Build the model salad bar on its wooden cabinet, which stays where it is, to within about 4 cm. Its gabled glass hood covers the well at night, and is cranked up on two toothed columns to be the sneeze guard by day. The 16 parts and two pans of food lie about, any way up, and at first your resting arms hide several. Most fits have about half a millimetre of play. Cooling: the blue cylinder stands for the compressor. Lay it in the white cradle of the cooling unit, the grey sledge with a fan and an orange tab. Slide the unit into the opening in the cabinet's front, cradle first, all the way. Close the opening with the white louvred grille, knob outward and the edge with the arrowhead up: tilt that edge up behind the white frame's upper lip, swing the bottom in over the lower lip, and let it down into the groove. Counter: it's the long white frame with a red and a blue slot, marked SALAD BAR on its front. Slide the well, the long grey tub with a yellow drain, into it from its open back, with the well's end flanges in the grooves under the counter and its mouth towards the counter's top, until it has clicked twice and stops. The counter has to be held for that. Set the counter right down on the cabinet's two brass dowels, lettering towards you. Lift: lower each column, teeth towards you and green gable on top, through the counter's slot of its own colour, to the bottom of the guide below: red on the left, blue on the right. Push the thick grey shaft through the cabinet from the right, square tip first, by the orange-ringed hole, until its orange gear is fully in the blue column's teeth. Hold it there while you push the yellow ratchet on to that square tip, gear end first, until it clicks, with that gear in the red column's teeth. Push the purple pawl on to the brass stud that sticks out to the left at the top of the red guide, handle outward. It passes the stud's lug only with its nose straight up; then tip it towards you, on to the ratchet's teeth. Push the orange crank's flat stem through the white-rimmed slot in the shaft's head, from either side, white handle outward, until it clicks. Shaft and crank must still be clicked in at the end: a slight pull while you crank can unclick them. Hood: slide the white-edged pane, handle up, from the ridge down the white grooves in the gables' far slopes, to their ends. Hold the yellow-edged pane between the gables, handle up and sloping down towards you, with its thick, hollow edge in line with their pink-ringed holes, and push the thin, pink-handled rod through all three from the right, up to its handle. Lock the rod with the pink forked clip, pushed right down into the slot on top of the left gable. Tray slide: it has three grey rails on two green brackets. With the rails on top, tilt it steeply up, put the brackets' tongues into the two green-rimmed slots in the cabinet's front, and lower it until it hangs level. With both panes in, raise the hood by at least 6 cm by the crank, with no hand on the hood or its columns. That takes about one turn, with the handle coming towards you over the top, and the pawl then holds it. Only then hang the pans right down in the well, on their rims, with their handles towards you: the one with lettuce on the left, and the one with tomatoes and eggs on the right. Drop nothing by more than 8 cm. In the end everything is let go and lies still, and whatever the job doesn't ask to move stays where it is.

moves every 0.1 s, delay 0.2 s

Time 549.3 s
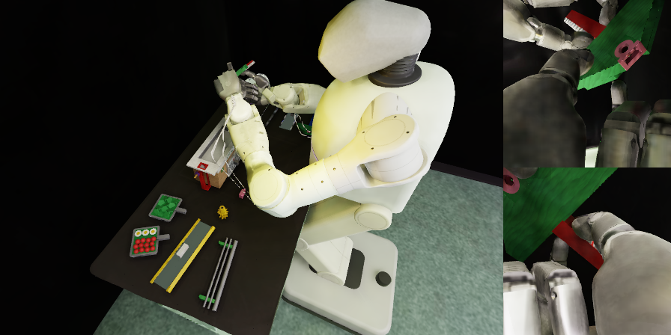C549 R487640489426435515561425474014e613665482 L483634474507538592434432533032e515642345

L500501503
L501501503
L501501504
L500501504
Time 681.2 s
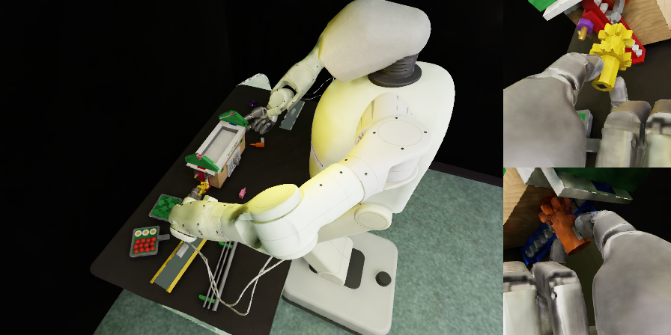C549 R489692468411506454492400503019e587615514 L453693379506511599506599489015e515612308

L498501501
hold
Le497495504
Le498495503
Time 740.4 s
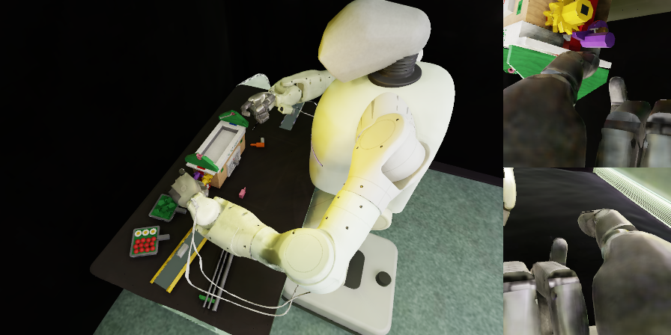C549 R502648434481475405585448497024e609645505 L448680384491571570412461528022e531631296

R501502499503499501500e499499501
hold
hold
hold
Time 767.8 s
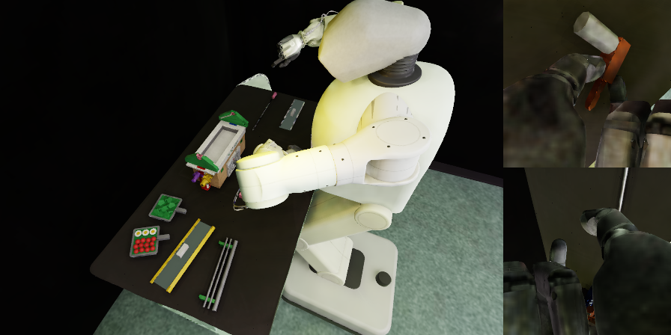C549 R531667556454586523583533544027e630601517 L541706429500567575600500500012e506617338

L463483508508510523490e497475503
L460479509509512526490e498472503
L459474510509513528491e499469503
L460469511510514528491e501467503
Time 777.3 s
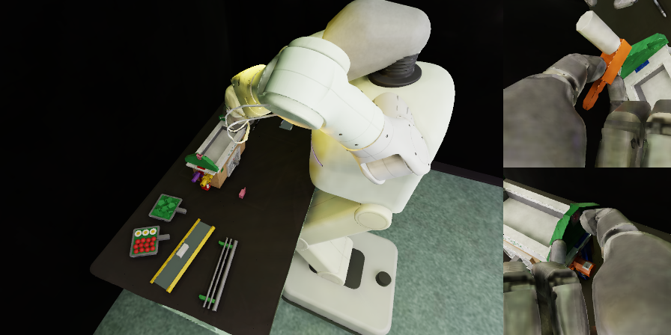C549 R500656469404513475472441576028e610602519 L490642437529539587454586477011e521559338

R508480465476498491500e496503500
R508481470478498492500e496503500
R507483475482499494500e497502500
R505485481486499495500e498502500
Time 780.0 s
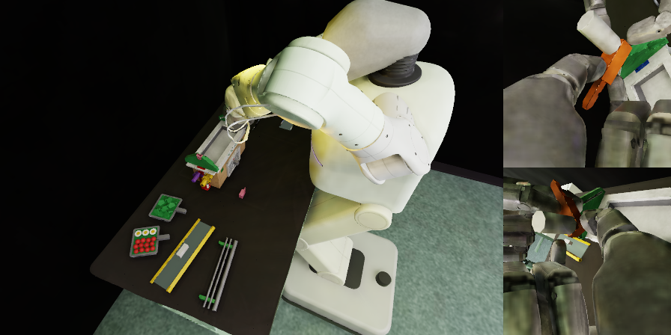C549 R498643442408510462462500593028e599608518 L490642437529539587454586477011e521559338

R496500498e499508499
R498502498
R498501499
R497501499
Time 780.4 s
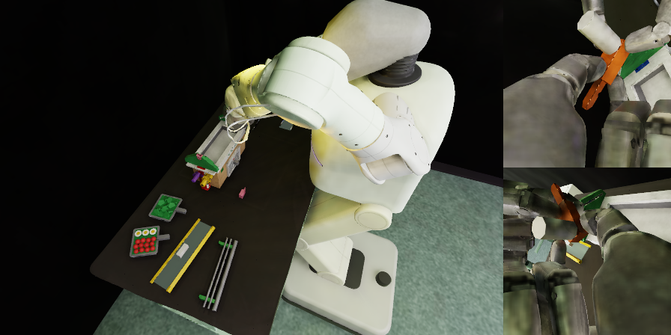C549 R496643441408509462462500593028e598610518 L490642437529539587454586477011e521559338

R497500499
R499502499500500501490
R500503499500500501490
R500503499500500500495
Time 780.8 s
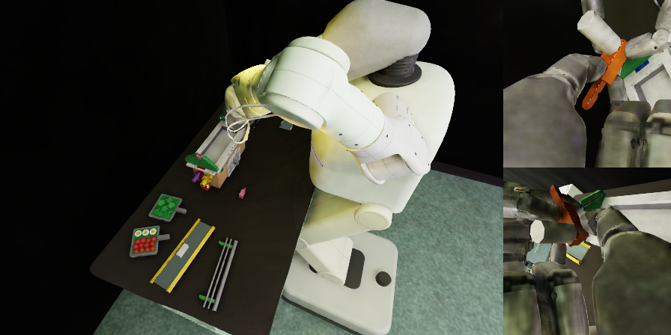C549 R495643441408509462462500593026e597610517 L490642437529539587454586477011e521559338

R499501499500500500488e501506499
R499500500500500500487e501506500
R501500499500500500495
R501500499500500500495
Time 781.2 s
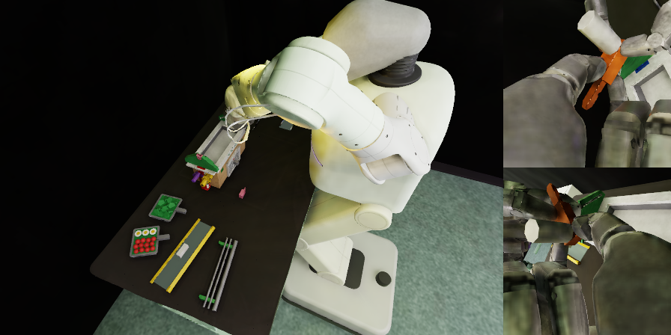C549 R495644441408509463462499593014e597611517 L490642437529539587454586477011e521559338

R500500499500500500495
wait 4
L500500500500500500523
L500500500500500500523
L500500500500500500517
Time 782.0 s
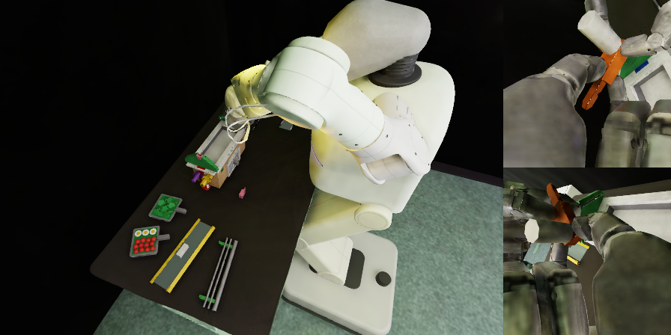C549 R495644441408509463463499593014e597612517 L490642437529539587454586477012e521559338

hold
hold
hold
hold
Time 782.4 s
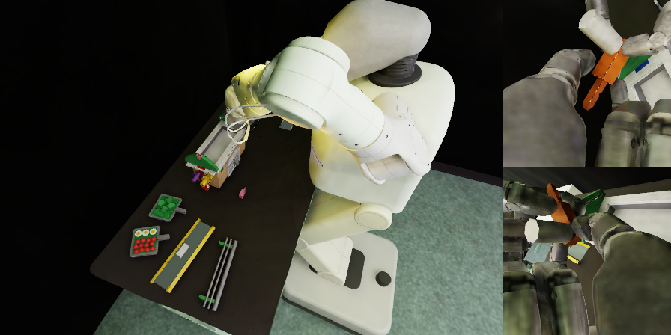C549 R495644440408509462462499593014e597612517 L490642437529539587454586477029e521559337

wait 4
L496495490e503498491
L489486471e510494474
L489484467e512494471
L495492484e506498485
L499498497
hold
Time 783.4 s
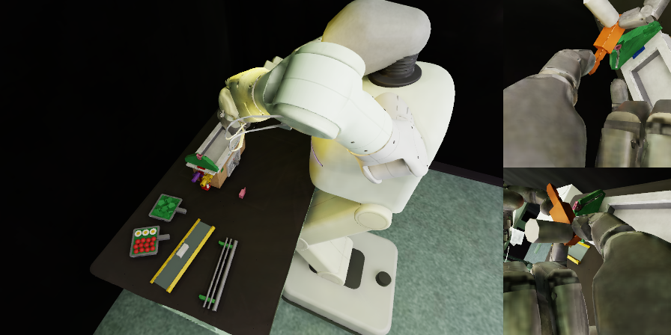C549 R495644440408509463462499593014e597612517 L487638428529539587454586477029e524557330

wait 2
L496501495501498498500e499502496
L486503481505493492500e499507485
L475507462511487484500e499514471
L468511446517482478500e500522459
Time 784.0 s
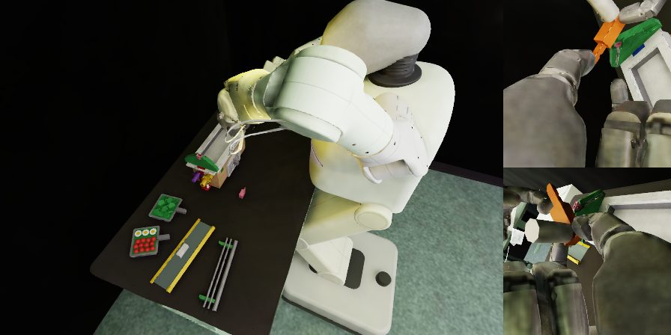C549 R495644440408509463462499593014e597612517 L485638425527537589457587477029e524558326

L465515432522477475500e504530451
L466520420527473474500e509536447
L471527413530471475500e514542447
L480534409531469477500e519545450
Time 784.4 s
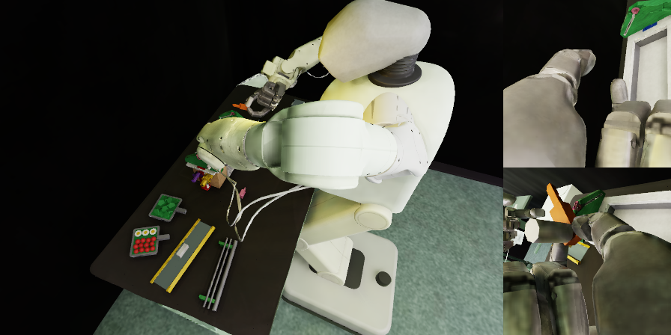C549 R495644440408509463462499593014e597612517 L472644400506504600493600497029e526569309

L491539410530469481500e523546456
L501541417527470485500e525543464
L509539429522473488500e524537473
L512532447515479491500e520528482
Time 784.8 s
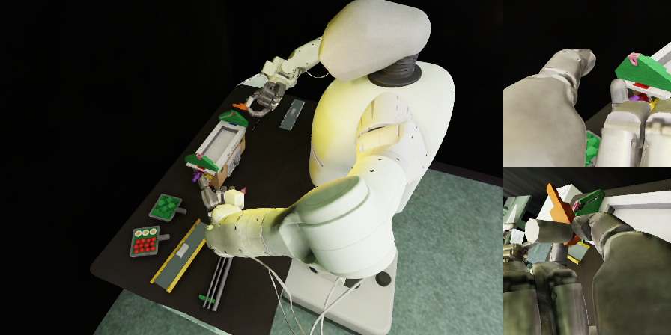C549 R495644440408509463462499593014e597612517 L466658362458465584515589544029e533586290

L508519469509488496500e512517490
L503507489504496499500e504507497
L501502498
hold
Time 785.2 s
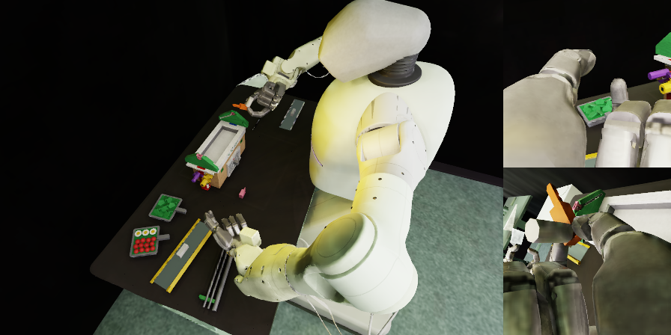C549 R495644440408509463462499593013e597612517 L469669344436456563510577563029e540597283

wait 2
R500485503506499505490
R499471505513498510490
R499467506515498512490
R499468506515498511490
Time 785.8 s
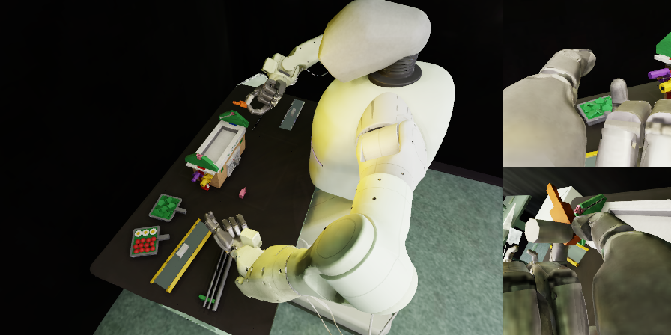C549 R495640441408507462462491592013e598610518 L469669343435456562510576564029e540597283

R499473506515498511490
R499478505515497511490
R499481505514497511490
R499482505514497512490
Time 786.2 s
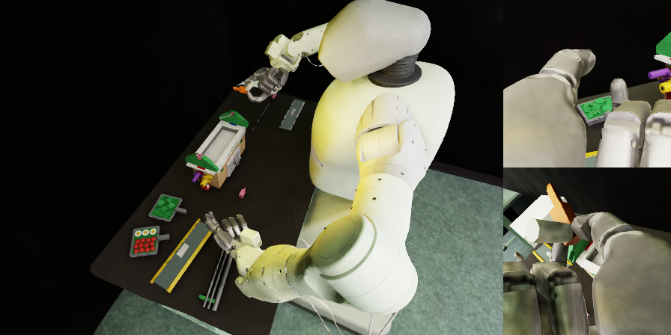C549 R495627443409500459462465586013e601605518 L469669343435456562510576564029e540597283

R499484505514497512490
R499485505514497511490
R499487505514497511490
R499488506515496511490
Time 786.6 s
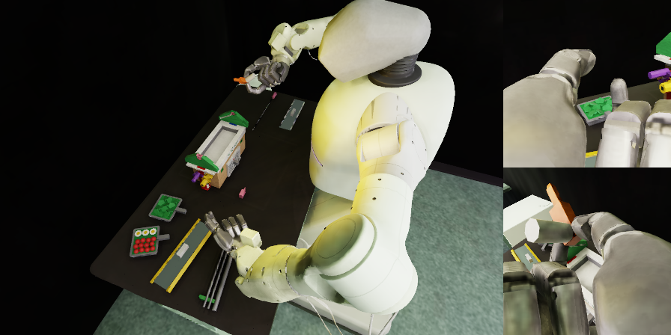C549 R494620445411493454467441574013e602602519 L469669343435456562510576564029e540597283

R499489506515496511490
R499490505514496512490
R499492505513495511490e502489500
R499492505513495511490e502488500
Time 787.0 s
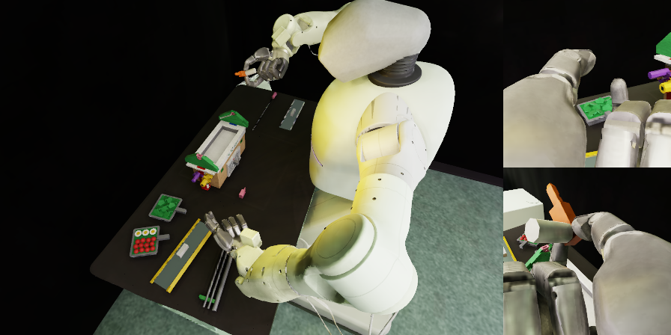C549 R494615448416489447475422557013e603600519 L469669343435456562510576564029e540597283

R499492505514495512490
R499494505514495511490
R499496505514495511490
R499497505514494511490
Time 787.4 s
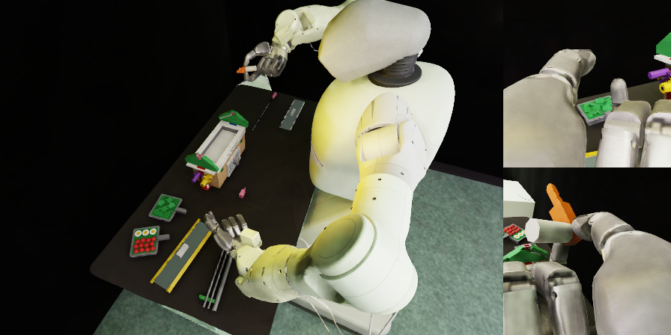C549 R494612449422487439486408538013e604596518 L469669343435456562510576564029e540597283

R499498505514494511490
R499498506514494511490
R499500506513494510490e502489499
R499501505513494510490e501487498
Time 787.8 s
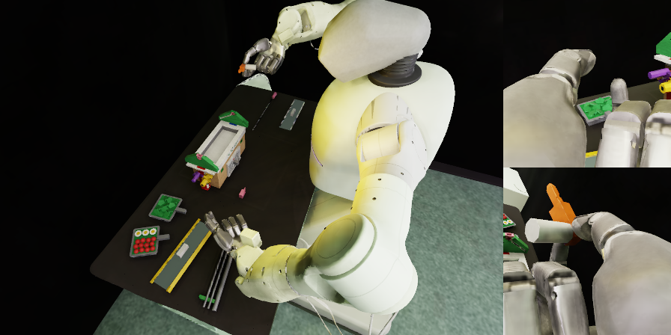C549 R493611452430489429500401516013e604595518 L469669343435456562510576564029e540597283

R498501505514493511490
R498503505515493510490
R499504504514493509490
R499505504514492509490
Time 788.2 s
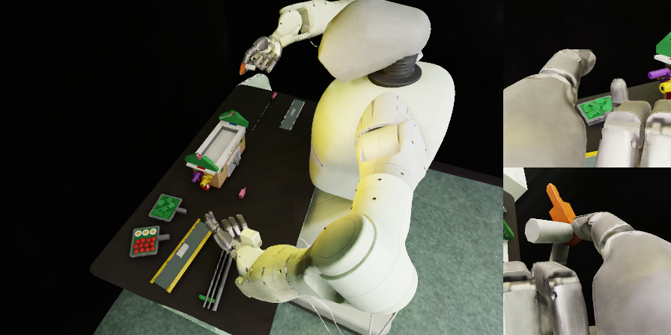C549 R493612454439494421514401496013e605591518 L469669343435456562510576564029e540597283

R499507505514492509490e500489498
R499508505514493509490e500487498
R499507505515493510490
R499509505514492509490
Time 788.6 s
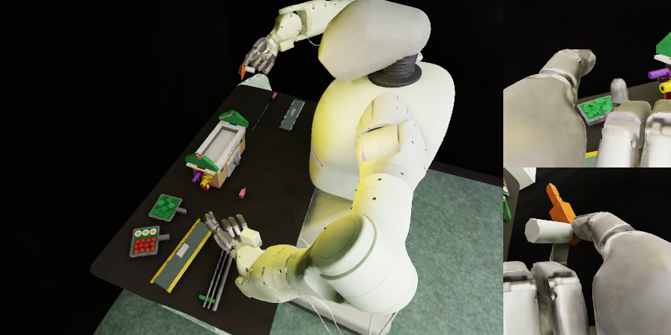C549 R493616456448504415529407478013e604589518 L469669343435456562510576564029e540597283

R499511505514492508490
R499512504515492508490
R499512504514492508490e496488497
R499513504513492507490e496486496
